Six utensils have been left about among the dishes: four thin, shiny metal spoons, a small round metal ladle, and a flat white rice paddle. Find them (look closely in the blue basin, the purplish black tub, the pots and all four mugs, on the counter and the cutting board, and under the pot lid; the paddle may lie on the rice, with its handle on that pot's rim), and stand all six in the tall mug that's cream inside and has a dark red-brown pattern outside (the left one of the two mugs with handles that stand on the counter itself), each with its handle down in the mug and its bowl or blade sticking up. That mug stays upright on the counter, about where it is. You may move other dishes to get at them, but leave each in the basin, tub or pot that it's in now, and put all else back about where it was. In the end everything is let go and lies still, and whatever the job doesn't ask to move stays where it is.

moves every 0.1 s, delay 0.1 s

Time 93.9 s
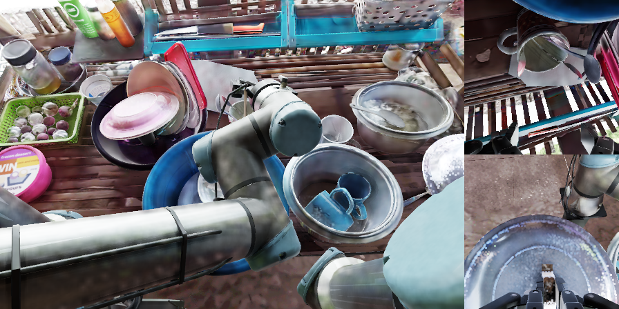C563 R625626303492591458402500520016 L511634368487558580403478500076

R402520527499500503490
R377523522497500504490
R363523511495500504490
R387519505496500503490
R381519495495501502490
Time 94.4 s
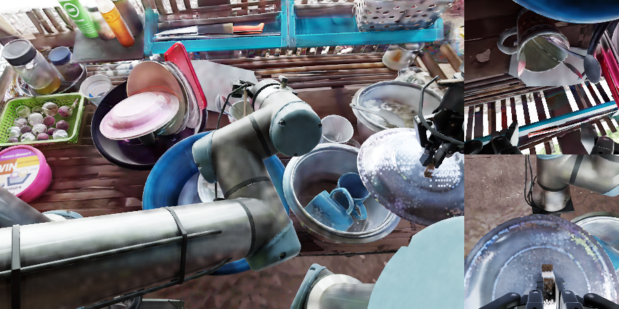C563 R587634312488589456402497520016 L511634368487558580403478500076

R390517486494501501490
R407514484495501501490
R433509486496500501490
R458505489
R478502493
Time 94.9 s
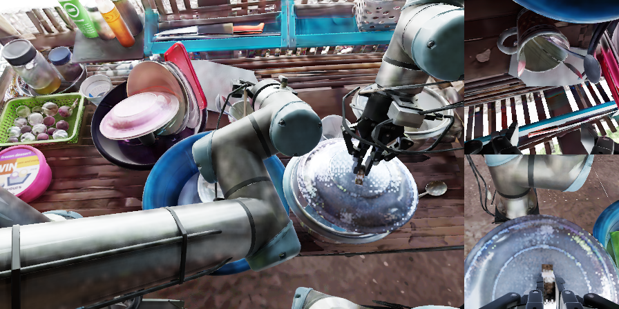C563 R562638309487587452402497521016 L511634368487558580403478500076

R489501496
R495501498
R497500499
hold
hold
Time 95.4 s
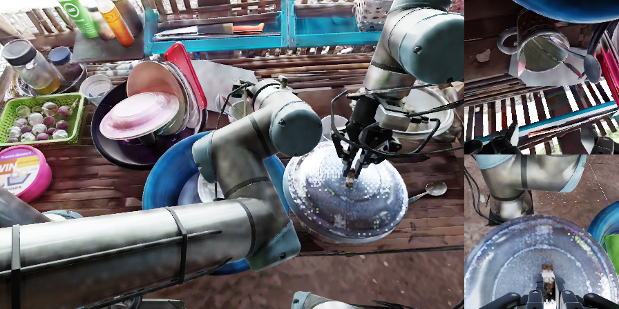C563 R558638308487587452402497520016 L511634368487558580403478500076

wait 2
R499506499
R499512499
R499512499
R499515500500501500490
R499517500
R500514500
R500510500
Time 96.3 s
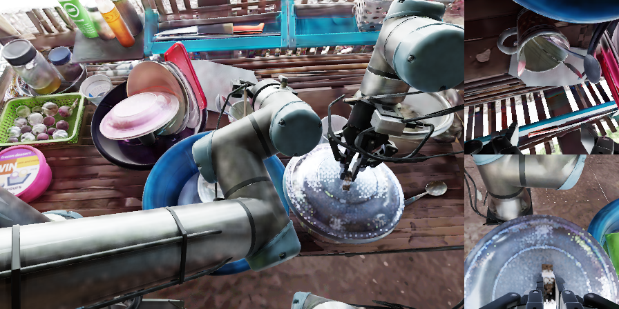C563 R557642308487587452402497521016 L511634368487558580403478500076

R500506500500500499519
R500504500499500499519
R500502500500500500519
R501502500499500500519
R501501500500500500514
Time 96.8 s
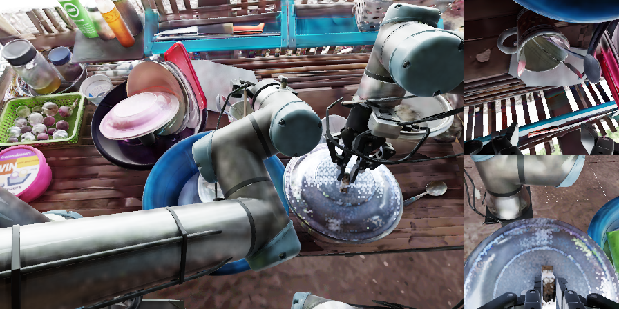C563 R557643308487587452402497521028 L511634368487558580403478500076

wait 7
R501492505
R503484509
R508472520504500499500
R513463529508500498500
R519460535513500497500
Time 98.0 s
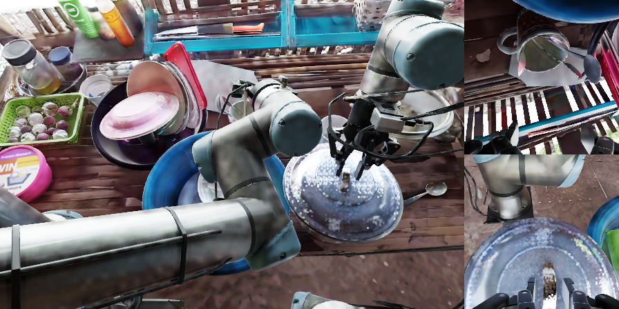C563 R558640310487587453402497521036 L511634368487558580403478500076

R522460538516500496500
R521465533516500496500
R518471529515500496500
R513480520510500497500
R508487513507500498500
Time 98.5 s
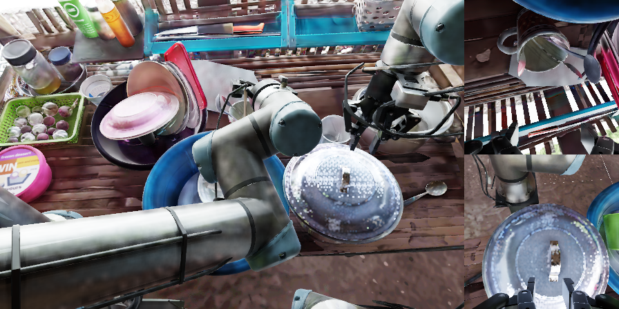C563 R564630320491593466402498521036 L511634368487558580403478500076

R504492507504500499500
R502496504
R501497502
R500498501
hold
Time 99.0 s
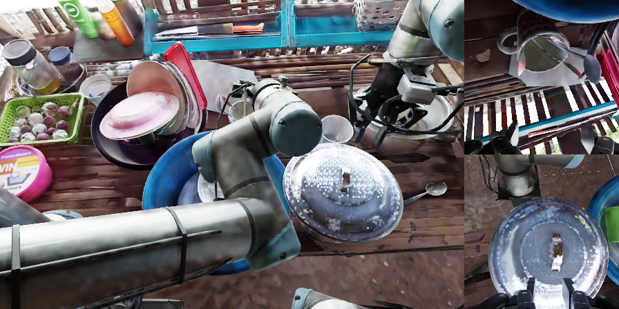C563 R565628322492595470402498521036 L511634368487558580403478500076

hold
R505504502500503499500
R520517504501511496500
R542536504503523491500
R566558501504535487500
R586575495506547482500
R598585485507555479500
R578568484506545483500
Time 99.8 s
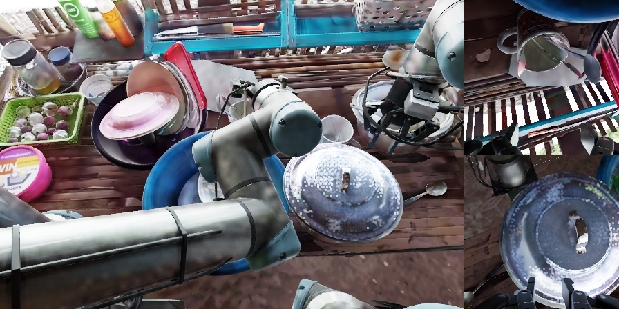C563 R580639323494597475411506545036 L511634368487558580403478500076

R577568475506547483500
R570563468505545484500
R564559465505543485500
R551548468504536488500
R534533476503525491500
